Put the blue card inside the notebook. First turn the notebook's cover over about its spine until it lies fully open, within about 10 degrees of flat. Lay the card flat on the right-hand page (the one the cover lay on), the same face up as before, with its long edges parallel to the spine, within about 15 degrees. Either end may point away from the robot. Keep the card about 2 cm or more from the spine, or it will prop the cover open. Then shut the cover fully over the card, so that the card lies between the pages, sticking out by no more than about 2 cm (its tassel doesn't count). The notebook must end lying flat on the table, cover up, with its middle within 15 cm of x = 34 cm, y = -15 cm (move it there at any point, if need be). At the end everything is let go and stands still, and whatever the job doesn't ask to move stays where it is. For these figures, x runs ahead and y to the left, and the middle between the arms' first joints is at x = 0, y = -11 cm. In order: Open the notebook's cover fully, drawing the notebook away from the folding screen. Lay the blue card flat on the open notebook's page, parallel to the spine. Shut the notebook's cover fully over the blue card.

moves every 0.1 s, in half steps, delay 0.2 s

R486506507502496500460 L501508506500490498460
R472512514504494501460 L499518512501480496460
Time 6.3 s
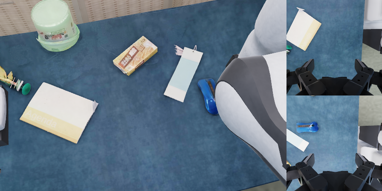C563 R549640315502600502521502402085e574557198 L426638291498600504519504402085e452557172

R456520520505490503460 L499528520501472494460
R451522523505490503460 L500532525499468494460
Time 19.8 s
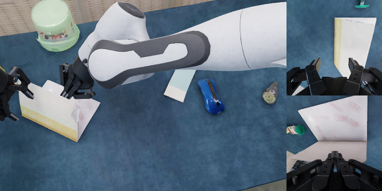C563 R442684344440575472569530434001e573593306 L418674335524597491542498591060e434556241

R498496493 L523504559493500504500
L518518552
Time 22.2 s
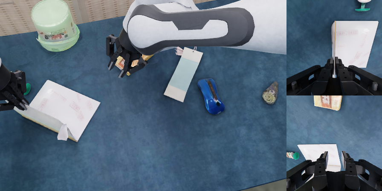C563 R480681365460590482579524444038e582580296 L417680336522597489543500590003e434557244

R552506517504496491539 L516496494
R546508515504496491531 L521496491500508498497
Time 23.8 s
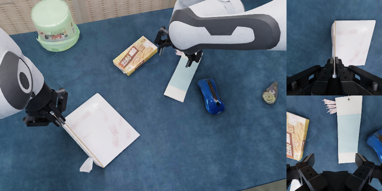C563 R525691380489599495590508457085e584575291 L444679323524596488574490567003e442552231

R531528516504496493500 L526498486503510495497
R518516511503498495500 L514498493503506497497
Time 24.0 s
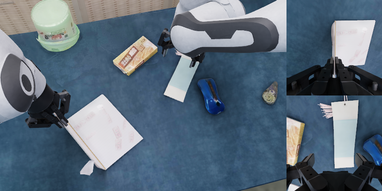C563 R530694382493600496591505458085e584576292 L448680321526596489576487563003e442552230

R513514507503498497500 L513498497503504497497
R513516507 L512500495503504495497
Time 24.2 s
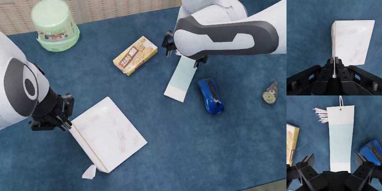C563 R532696383495600497591503459085e584577293 L449680320526596489578486561003e443551230

R513518507501498496500 L512500495503504497497
R511514507 L509498496503504497497
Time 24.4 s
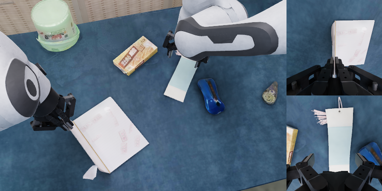C563 R533697383496600498591503459085e584577293 L450680320528596489579484560003e443551229

R509512506503498497500 L511498497
R509512506 L509498496501504496497
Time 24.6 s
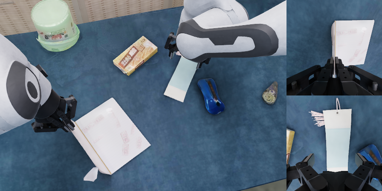C563 R534699384497600498591502460085e584578294 L451680320528595490579483558003e443551229

R509514504503498497500 L509498496
R507510504 L509498498
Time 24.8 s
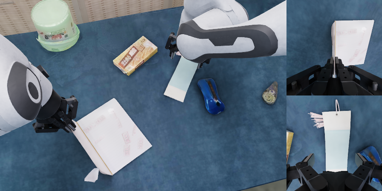C563 R535700384498600499592502460085e584578294 L452680319528595490580482557003e443551229

R503506503 L505498497
L504498499
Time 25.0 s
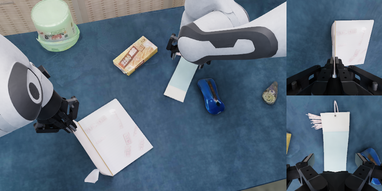C563 R536701385499600500592501461085e584578294 L452680319529595490580482557003e443551228

hold
hold
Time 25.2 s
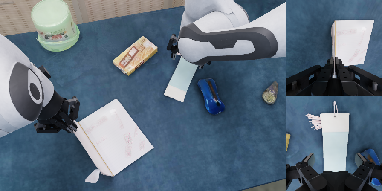C563 R536701385499600500592501461085e584578294 L453680319529595490580482557003e443551228

hold
hold
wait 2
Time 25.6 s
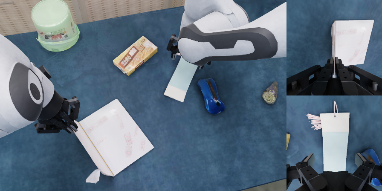C563 R536701385499600500592501461085e584578294 L453680319529595490580482557003e443551228

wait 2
R501518502500502498500 L493502494506502491539
R503538505 L486504490512502484539
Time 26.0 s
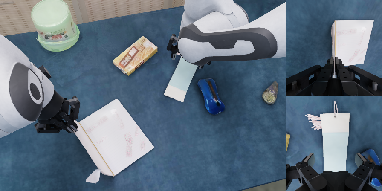C563 R536701385499600500592501461085e584579295 L453680319529595490580481557003e443551228

R501550506 L477508484515500481536
R501546506500502502500 L477510484512500484528
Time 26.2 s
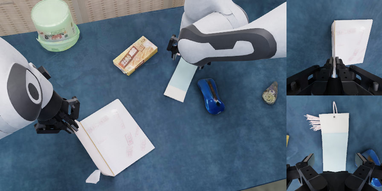C563 R537704385500600500592500460085e584580296 L452680318535594493579475555015e443551227

R501532504 L481512487515502481520
R500526502 L475514486517502480511
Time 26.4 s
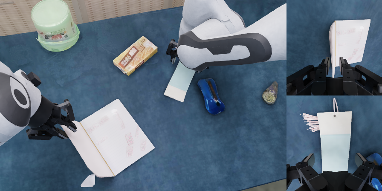C563 R537710385499600499591500459085e584583298 L450681316540591497578467554031e442550226

R498518500 L469528476521510482500
R500512500 L468538472523518491500
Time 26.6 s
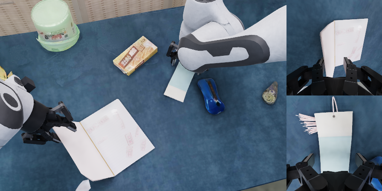C563 R537713385499600499591501459085e584585299 L447682315547588502575458551043e441550225

R502506500 L467544474524514485500
R500506502 L461546472527510476500
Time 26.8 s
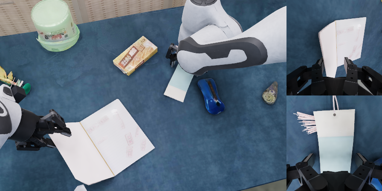C563 R537714385499600499591500459085e584586300 L444686311551586506577451542042e440551226

R498504501500500500460 L459548474526508471500
R500500502500500500460 L464548479523508475500
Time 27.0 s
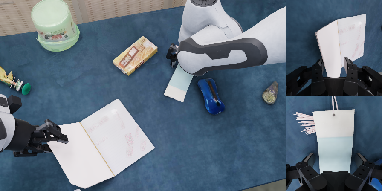C563 R537715385499600499591500459085e584586300 L441690308558580512574442534042e437552229

R500500500500500500460 L485528494512506486500
R503506497500500500460 L488526497511504488500
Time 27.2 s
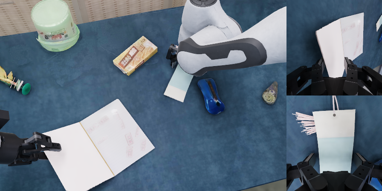C563 R536714386499600500591500459072e583586300 L437695305566573517568432527042e433554234

R501510496500500502460 L489524495511504488500
R501508496500500502460 L486528490509502488500
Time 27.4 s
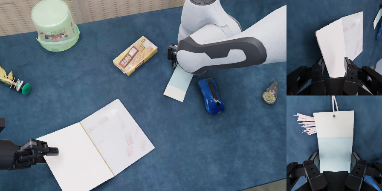C563 R536714386500600500591500459066e583585300 L436696305569570518567429523042e430555238

R501508496500500502460 L485528492505502495500
R501510496 L495518503505502497500
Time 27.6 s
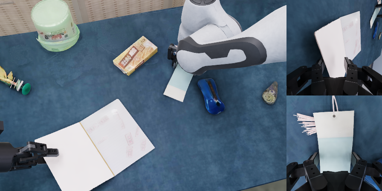C563 R536714386500600500591500459066e583585300 L434700303572566520563425520042e428557241

R501508496 L497520497
R501508496 L493520496
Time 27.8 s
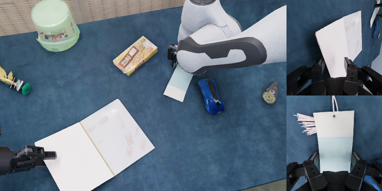C563 R536714386500600500591500459066e583585300 L434701304573565521563424518042e426558243

R501508496 L492514498
R501508496 L496512499
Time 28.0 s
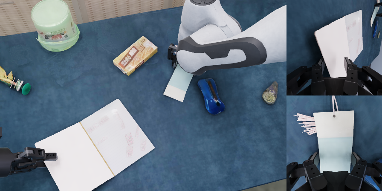C563 R536714386500600500591500459066e583585300 L433703303574564521562424518042e425559244

R501508496 L497518497
R501508496 L494520499
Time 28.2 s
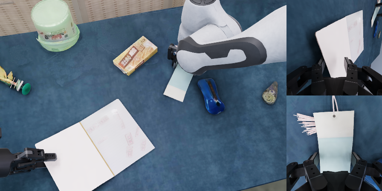C563 R536714386500600500591500459066e583585300 L433704303574564521562424518042e425560245

R501508496 L494516499
R501508496 L496510499
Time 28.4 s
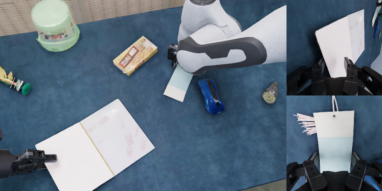C563 R536714386500600500591500459066e583585300 L433706303574564521562423518042e424561246

R501508496 L496506499
R501508496 L498504500
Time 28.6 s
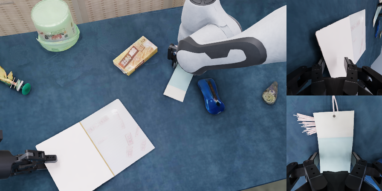C563 R536714386500600500591500459066e583585300 L433706303574564521562423518042e424561247

R501508496 L498504500
R501508496 L498504500
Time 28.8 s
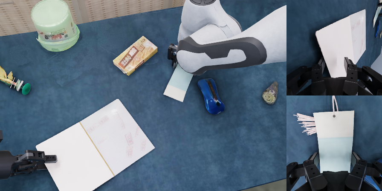C563 R536714386500600500591500459066e583585300 L433706303574564521562424518042e424561247

R501508496 L498504500
R501510496
R501508496
R501508496
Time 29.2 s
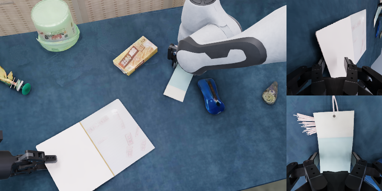C563 R536714386500600500591500459066e583585300 L433707303574565521562424518042e424561247

R501508496
R501488496
R501466496
R499436494500488500490
R497416489498478500490
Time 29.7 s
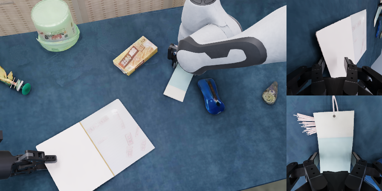C563 R536712386499600500591501459066e583584299 L432707303573565521562424518042e424561247

R470424464498472500490
R452438445498470501490
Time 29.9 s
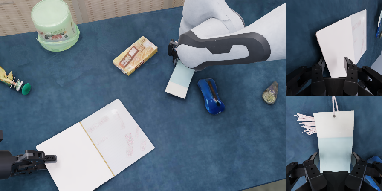C563 R536703386500600500594500467066e583580296 L432707303573565521562424518042e424561247

R442468434498472501490
R448484444500476502490
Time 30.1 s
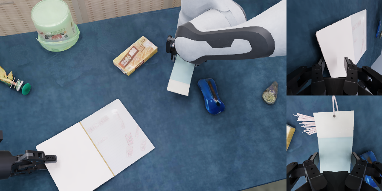C563 R531697381500600500597500478066e582575292 L432707303573565521562424518042e424561247

R455496450500478502490
R471498466500488500490
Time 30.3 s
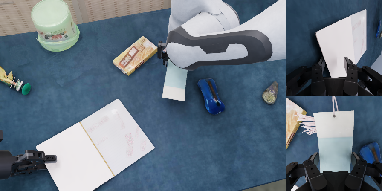C563 R525695375500600499599500487066e580572290 L432707303573565521562424518042e424561247

R471494466500488498490
R462496462500482500490
